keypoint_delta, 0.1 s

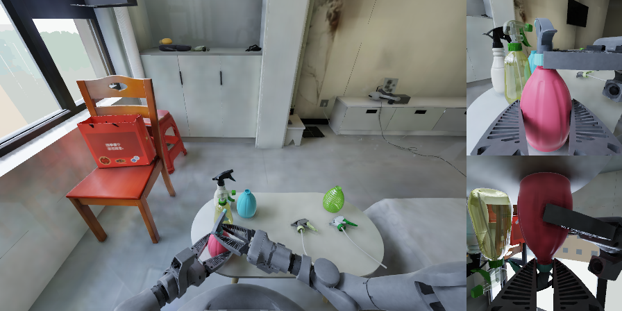R -48 594 376, -91 -5 41, -41 0 -91, 30. L -51 681 381, 62 26 74, 76 0 -65, 93. Base. Camera 735, 0 58 81, 100 1 0

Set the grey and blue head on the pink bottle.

R500501500507500514495500487 L500500500469500526531500474
